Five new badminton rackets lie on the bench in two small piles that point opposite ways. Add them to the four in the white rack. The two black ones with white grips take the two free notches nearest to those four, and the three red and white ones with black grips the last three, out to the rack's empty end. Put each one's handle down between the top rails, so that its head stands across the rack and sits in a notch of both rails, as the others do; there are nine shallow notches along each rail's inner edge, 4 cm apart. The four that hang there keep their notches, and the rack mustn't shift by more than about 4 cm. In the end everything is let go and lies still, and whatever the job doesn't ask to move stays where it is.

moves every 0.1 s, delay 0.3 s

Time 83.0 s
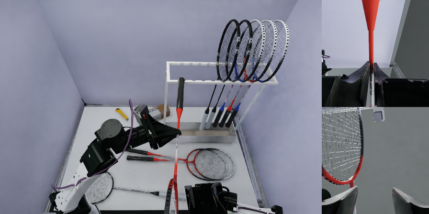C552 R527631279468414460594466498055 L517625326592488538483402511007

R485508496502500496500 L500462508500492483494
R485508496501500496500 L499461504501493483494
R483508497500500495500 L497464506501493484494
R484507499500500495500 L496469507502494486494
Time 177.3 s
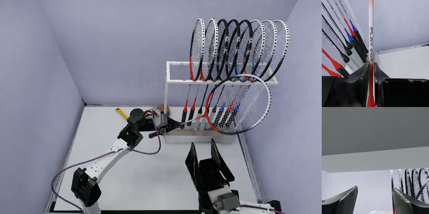C552 R532623312489409540598497521055 L528679365599486502507532406007

R511490486505499504500 L481425477520499482494
R511490487505499504500 L481428478519498483494
R511490487505499503500 L480421474521499479494
R514489489504499504500 L480425475520499481494
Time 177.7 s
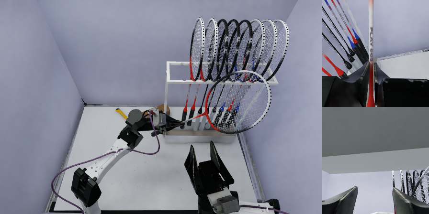C552 R531623309488408538597497523055 L528675364598480501508535407007

R514489489504499504500 L479428477519498482494
R514488488504498505500 L478424474520499480494
R515488489504499505500 L478428477519498481494
R515488490504499505500 L478431478518498482494
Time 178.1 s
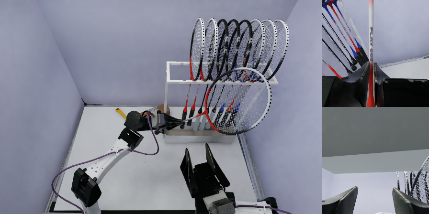C552 R528623308486408538597495524055 L529670362597474498508538408007

R517488492504500505500 L479436479517497484494
R520487493504499505500 L478432476519498481494
R520487493503499505500 L479434477518498482494
R519487493503499505500 L478430473520499480494
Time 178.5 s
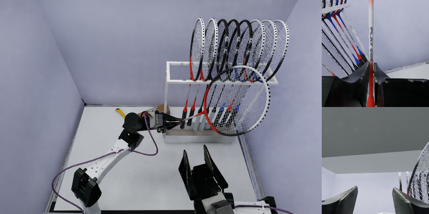C552 R526624307485408537597494524055 L528666361595469495509541409007

R518488494503499505500 L478436477518498482494
R514491495502500504500 L477435476518498481494
R508495497 L478438477517498482494
L478439476517499481494
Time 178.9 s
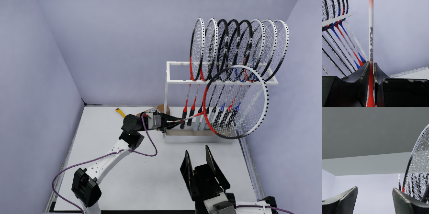C552 R529622306487407535597496525055 L528661358593463492510545411007

R497501500 L479441476517499481494
R497502501 L479444478517499482494
R497502501 L480448480516499483494
R497502501 L480451481515498484494
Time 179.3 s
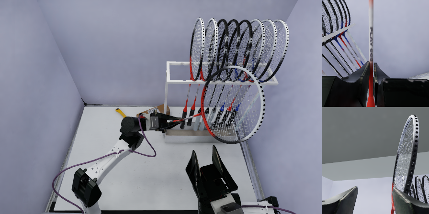C552 R532620305490407534597498525055 L527656355590458487511549413007

R497502501 L480454482513498485494
R499501501 L481456481513498486494
L482457481512499486494
L482459483511498486494
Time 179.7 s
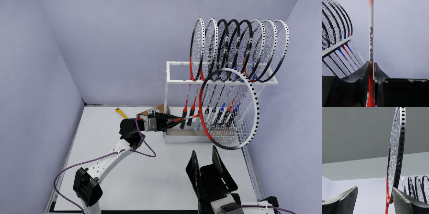C552 R532620305490406534597498525055 L527652353587454484512553416007

L482460485511498487494
R499501501 L482461486511497488494
L482462486511497488494
L482462487510497489494
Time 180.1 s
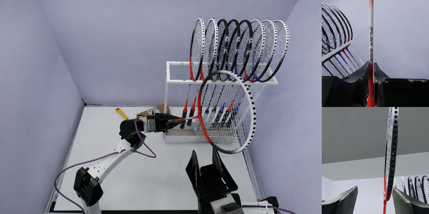C552 R532620305490406534597499525055 L527651351586452481512554416007

L481462487510497489494
L483466489509497490494
L486475492506497492494
L489484497502497494494
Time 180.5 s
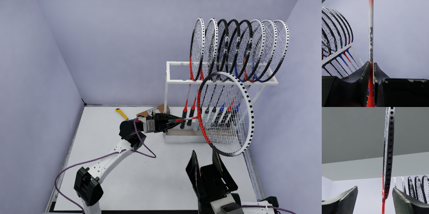C552 R532620305490406534597499525055 L526648350584450479514556418007

L492489499500497496494
L494491499499498497494
L495494498
L497496498
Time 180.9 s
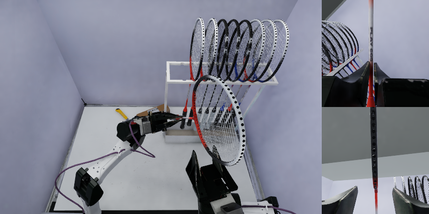C552 R532620305490406534597499525055 L524643348581446478518559422007

hold
L501503501
L503506503
L503506503
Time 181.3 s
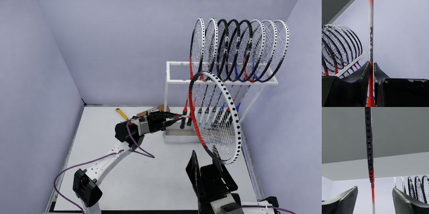C552 R532620305490406534597499525055 L522640347580444478521559422007

L503506503
L503506503
L503506503
L502505503
L502503502
L502503502
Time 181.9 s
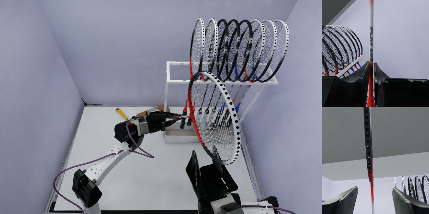C552 R532620305490406534597499525055 L522641347580444479521559422007

L502503502
R490497502500499494500 L502503502
R481493504500498489500 L502502502
R482482507499498489500 L502502501
R488470509499498492500 L502502501
R495464509500498497491 L501502501
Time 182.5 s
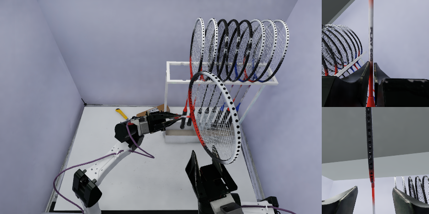C552 R529620306484407535597493525055 L522641347580444479520559422007

R496465510500499499491 L501502501
R496473507501499499484 L501502501
R498477504502499500490 L501502501
R496487501502498499476 L501502501
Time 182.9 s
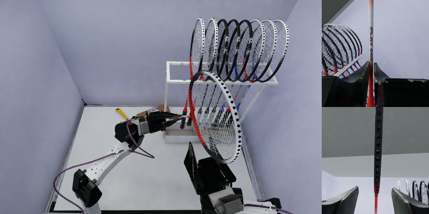C552 R529611309483408536597492524047 L522641348580444479520559422007

R497491499502498500481 L501502501
R499494497502498500488
R503493496502498501500 L501502501
R505493496503498502500
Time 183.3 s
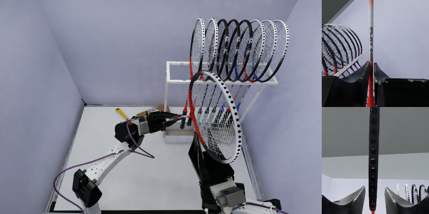C552 R527607311482409537597491523019 L522641348580444479520559422007

R505493496502498502500
R505494496502498502482
R504495497502499501482
R502498498501499501493 L501502501
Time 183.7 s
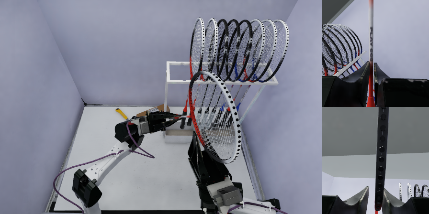C552 R527606311482408536597491524013 L522641348580444479520559422007

R502498498501499501494 L501502501
R501498498501499500494 L501502501
R502498498501499501494 L501502501
R502498498 L501502501
R502498498 L501502501
R502498498 L501502501
R501498498 L501502501
R501498498 L501502501
R501498498 L501502501
R502498498 L501502501
R502498498 L501502501
R501499498 L501502501
R501499499 L501502501
L501502501
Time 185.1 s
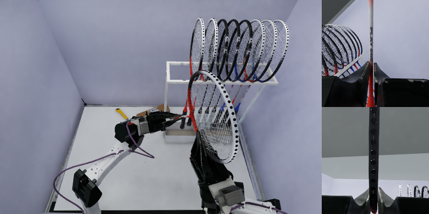C552 R527606311482408536597491524007 L522641348580444479521559422007

L501502501
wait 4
R501499498 L501501500500500501539
R501499498 L501501500500500501539
L501501500500500501532
R502502503 L497495498
R501503505497503499494 L494490495502499498500
R501504505497503499494 L494490494503499497500
R501504505497503499494 L494490494503499497500
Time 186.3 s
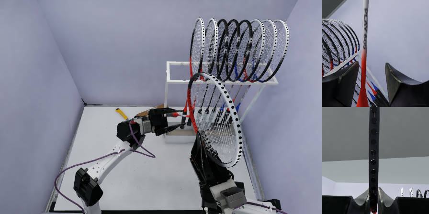C552 R527605309482407532596490526007 L524644349582446479518558420045

R501504505497503499494 L487492493503500497500
R501503505497502499494 L481494491504501496500
R500503504 L473501493504501496500
R499502502 L468506493504502497500
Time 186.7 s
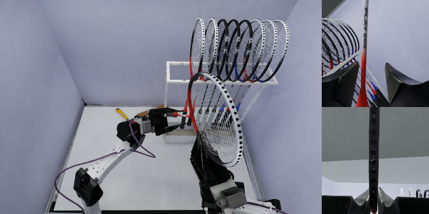C552 R527605310482407533596491526007 L524644349582446479518558420045

R495495497502500500494 L468508494503502498500
R490488493506499500494 L470507494503502498500
R486480490509497501494 L476506493502501499500
R484475487512496502494 L481505494
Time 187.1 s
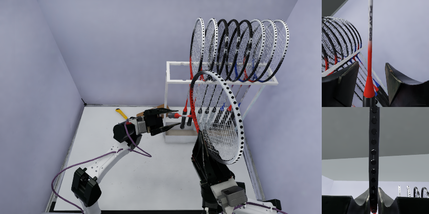C552 R529605311483408535597492524007 L517648352581445480520558421045

R480474484513495502494 L487500492
R479474482514494502494 L491497491
R476473479515492501494 L494497491
R473473477517492501494 L495498492
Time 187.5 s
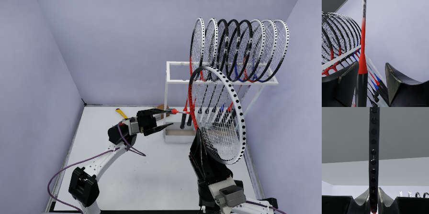C552 R525598309486405528597493525007 L512650353581445480521559422045

R474471476518493499494 L496498493
R473470477518495497494 L496498493
R480470479516496495494 L496497494
R487470480515496495494 L496497495
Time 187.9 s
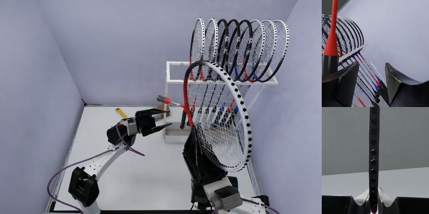C552 R521590305489402517596494528007 L511650353581445479520559422045

R492473488513497494494 L498497497
R494476497511498493494
R493481508508500489494 L501502502
R489486515504501486494 L501502502
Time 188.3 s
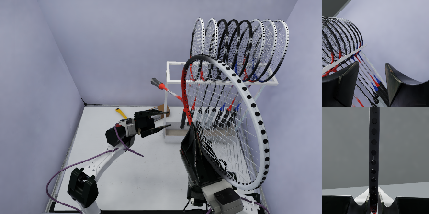C552 R522578299491400502596492528007 L510649351580445478520560422045

R488491517500500481494 L501502502
R489495518496499479494 L501502502
R494497517495497481494 L501502502
R504496515495496484494 L501502502
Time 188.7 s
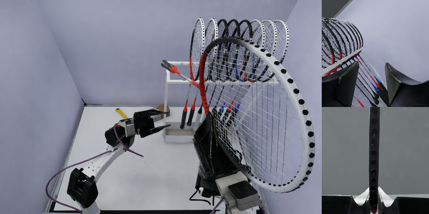C552 R527572301487401497597487522007 L510649351580444478520560422045

R502501523492498488494 L501502502
R496506531489500490494 L501502502
R485512536487499492494 L501502502
R478516540485498493494 L501502502
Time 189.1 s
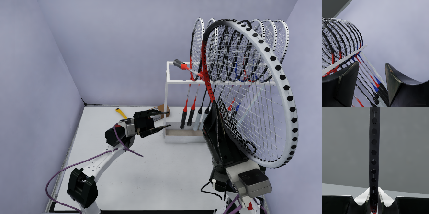C552 R530569306475403501595476520007 L510649351580445478520560422045

R477517546485498496494 L501501502
R478517551486498498494 L501501502
R480518557487499500494 L501501502
R482518560488498501494 L501501502
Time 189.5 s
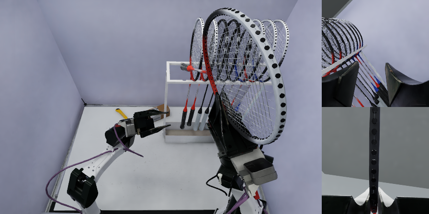C552 R530571313470405510594472522007 L510649351580445478520560422045

R491517558488498504494 L501501502
R501514555488499506494 L501501501
R506509537491498507494 L501501501
R509509535491500508494 L501501501
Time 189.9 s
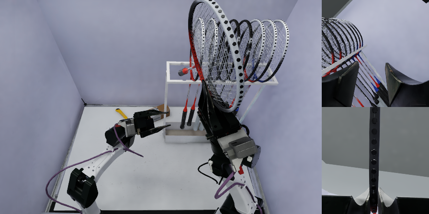C552 R525577332469408522594474522007 L510649351580445478520560422045

R511509535491501509494 L501501501
R509508530493502508494 L501501501
R505514539490505508494
R502518543488507509494
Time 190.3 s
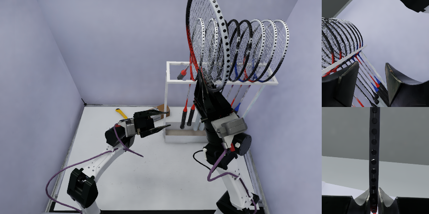C552 R527579340473408530595479523007 L510649351580445478520560422045

R502522546487508510494
R501524548487509511494
R501526547487510511494
R501527546488511510494
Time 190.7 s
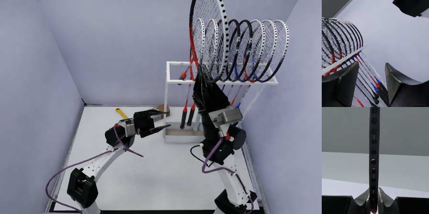C552 R528584353481411542598487517007 L510649351580445478520560422045

R501529543488511509494
R502529539489510508494
R501530535489509506494
R499532535489508504494
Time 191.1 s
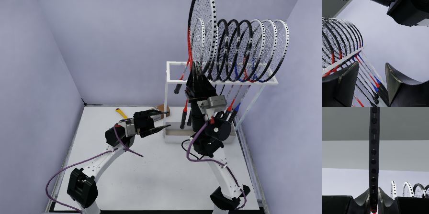C552 R527592365491417554599495510007 L510649351580445478520560422045

R495536534488506502494
R491539535488505500494
R492529526492503500494
R495527525492501501494
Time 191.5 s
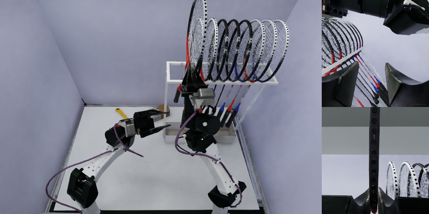C552 R526601374497424565600499502007 L510649351580445478520560422045

R496528526491500501494
R496525522492499501494
R498528526490499501494
R501526526491499502494
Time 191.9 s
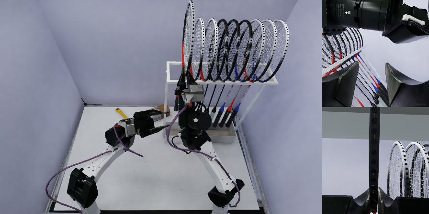C552 R523611382497431573600496500007 L510649351580445478520560422045

R503525525491499503494
R502521521493499503494
R502520520493499503494
R502518518494499503494
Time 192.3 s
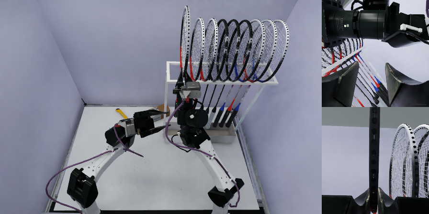C552 R523616387497437578600496500007 L510649351580445478520560422045

R504517518495499503494
R504516517495500503494
R503515516496500502494
R502512512497499502494
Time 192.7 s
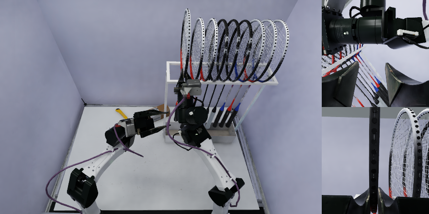C552 R525620390498442581600497500007 L510649351580445478520560422045

R503510512498500503494
R504510512497500503494
R506509512498500503494
R506507510498500503494
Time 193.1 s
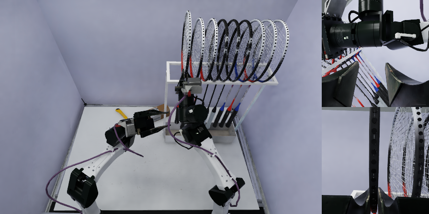C552 R525623393498445583600496500007 L510649351580445478520560422044

R504505508499500503494
R502504507
R501502505501499503494
R501502505501499503494
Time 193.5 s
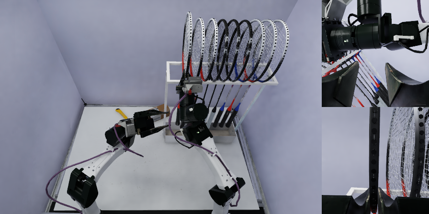C552 R527624394499447585600496499007 L510649351580445478520560422044

R502501505501500503494
R501501504501500503494
R500501504
hold
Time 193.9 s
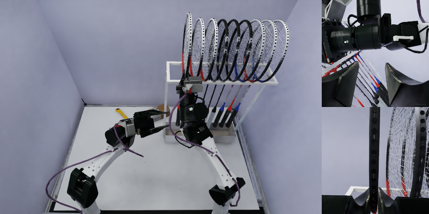C552 R527625395499447585600497499007 L510649351580445478520560422044

R502497499
R503496498
R503497498
R502498498
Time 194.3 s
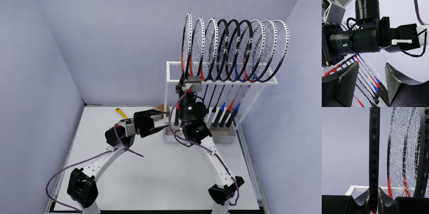C552 R526626396499447585600498500007 L510649351580445478520560422044

hold
hold
R501499498
hold
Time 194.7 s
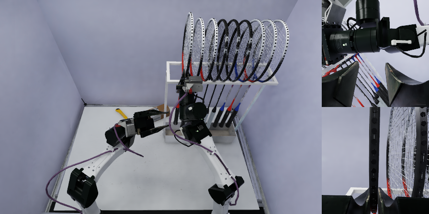C552 R527625396500446584600499499007 L510649351580445478520560422044

hold
R501498498
R501498498
R501498498
R501499498
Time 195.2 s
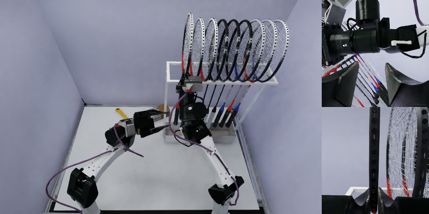C552 R527625396500447585600499499007 L510649351580445478520560422044

R501501497
R502502497500499501494
R503501496
R503501497
R502500497
R502500498
R501500498
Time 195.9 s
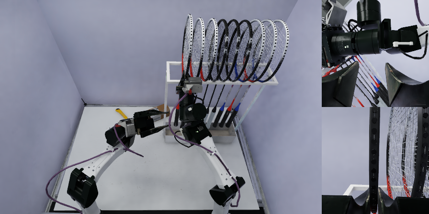C552 R527627396500447585600499499007 L510649351580445478520560422044

hold
hold
R501499499499499500523
R501499499499499500523
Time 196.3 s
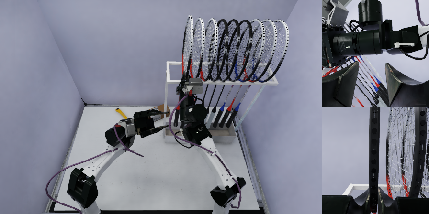C552 R527627396500447585600499499007 L510649351580445478520560422044

R501499499499499500520
hold
hold
R499502501
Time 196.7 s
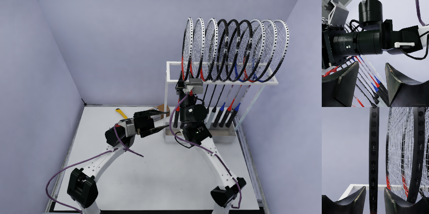C552 R528627395500447585600500500029 L510649351580445478520560422044

R498502502
R498501501
hold
hold
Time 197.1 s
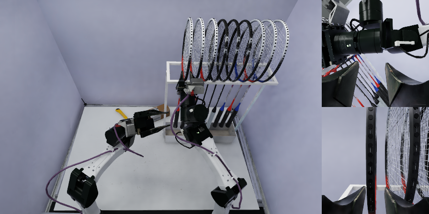C552 R528627395500447585600500500029 L510649351580445478520560422044

R498500501
R498501501
R499501501
R499502502
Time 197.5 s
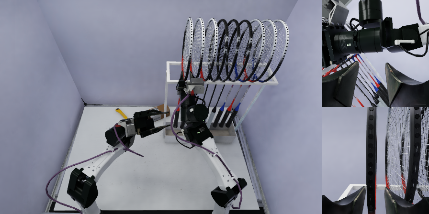C552 R528627395500448585600500500029 L510649351580445478520560422044

R499502502
R499502502
R499502502
R499502502
R499502502
R499501497
R499500492500499500500
R498500482500498500500
R500499474500497500500
R502493463501495501500
R502486458503495502500
R503486462503495502500
R501491469502496502500
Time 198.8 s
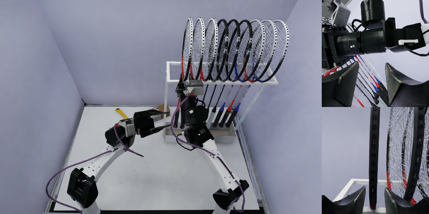C552 R527629392497450586600498502029 L510649351580445478520560422044

R498498478501497500500
R495504485500497500500
R495505488
R496503490500498500500
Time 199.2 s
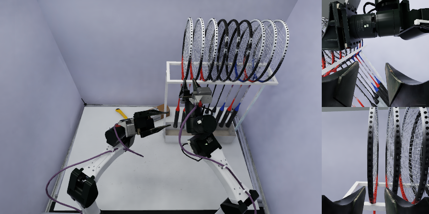C552 R529624380494447584600500507029 L510649351580445478520560422044

R498500488
R500498487501498501500
R500499485
R500499487
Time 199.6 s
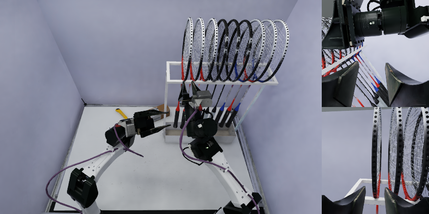C552 R528625378492447585600500509029 L510649351580445478520560422044

R499500490
R499501494
R498502497
R498503498
